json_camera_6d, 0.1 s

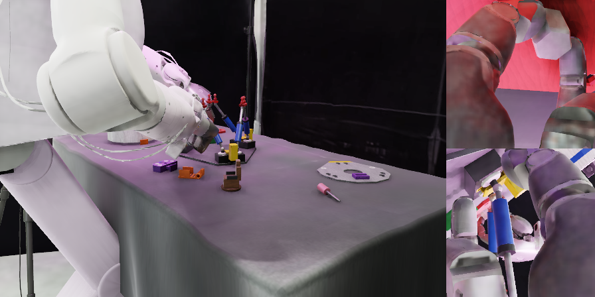R -106 -12 1013, -36 58 73, -85 12 -51, 31, tips -51 -77 196, -48 -115 195, -27 -78 95, -8 -80 90, 11 -87 79. L -78 -82 1490, 5 85 52, 98 -15 16, 18, tips -47 82 191, -47 110 192, -30 81 94, -8 84 90, 10 90 79. Camera 267, 0 -98 -22
{"right": {"position": [-0.106, -0.012, 1.013], "rotation": [0.383, 0.806, -0.452, -0.852, 0.118, -0.511], "gripper": 0.031, "thumb": [-0.051, -0.077, 0.196], "index": [-0.048, -0.115, 0.195], "middle": [-0.027, -0.078, 0.095], "ring": [-0.008, -0.080, 0.090], "little": [0.011, -0.087, 0.079]}, "left": {"position": [-0.078, -0.082, 1.490], "rotation": [-0.213, -0.499, 0.840, 0.976, -0.153, 0.156], "gripper": 0.018, "thumb": [-0.047, 0.082, 0.191], "index": [-0.047, 0.110, 0.192], "middle": [-0.030, 0.081, 0.094], "ring": [-0.008, 0.084, 0.090], "little": [0.010, 0.090, 0.079]}}

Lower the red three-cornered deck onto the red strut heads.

{"right": {"position": [-0.106, -0.012, 1.013], "rotation": [0.384, 0.806, -0.452, -0.851, 0.118, -0.512], "gripper": 0.034, "thumb": [-0.051, -0.078, 0.196], "index": [-0.048, -0.115, 0.195], "middle": [-0.027, -0.078, 0.095], "ring": [-0.008, -0.080, 0.090], "little": [0.011, -0.087, 0.079]}, "left": {"position": [-0.071, -0.084, 1.480], "rotation": [-0.205, -0.490, 0.847, 0.977, -0.154, 0.148], "gripper": 0.000, "thumb": [-0.048, 0.082, 0.191], "index": [-0.048, 0.110, 0.192], "middle": [-0.030, 0.081, 0.094], "ring": [-0.008, 0.084, 0.090], "little": [0.010, 0.090, 0.079]}}
